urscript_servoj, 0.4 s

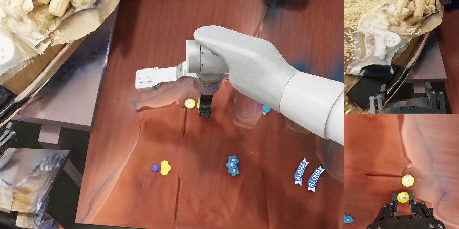R joints 71 17 -100 -57 22 47 54, 490 -106 26, 0 1 -100, 98 -18 0, 21. L joints 4 15 -21 -116 13 54 -51, 464 314 201, 78 -23 -57, -29 -96 -1, 70. Camera 119 36 1151, 30 -6 -95, -19 -98 0
servoj([1.2451, 0.2984, -1.7467, -0.9978, 0.3837, 0.8250, 0.9458]) # right
rq_move(179) # right
servoj([0.0662, 0.2653, -0.3638, -2.0324, 0.2236, 0.9448, -0.8963]) # left
rq_move(0) # left

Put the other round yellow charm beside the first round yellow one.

servoj([1.2217, 0.2697, -1.7489, -0.9474, 0.3818, 0.8043, 0.9385]) # right
rq_move(124) # right
